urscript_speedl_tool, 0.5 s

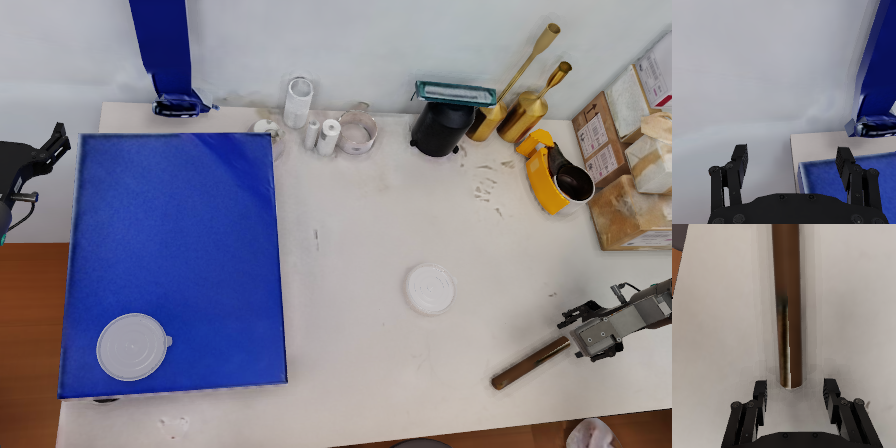R 564 816 182, -18 98 -9, -46 -1 89, 46. L -281 639 383, 1 30 96, 100 1 -2, 72. Camera 865, 17 90 40, 98 -19 0

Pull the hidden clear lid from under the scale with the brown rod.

speedl(in_tool([0.005, -0.003, 0.025, 0.02, 0.01, -0.02]), a=5) # right
rq_move(93) # right
speedl(in_tool([0.000, 0.000, 0.000, 0.00, 0.00, 0.00]), a=5) # left
rq_move(0) # left
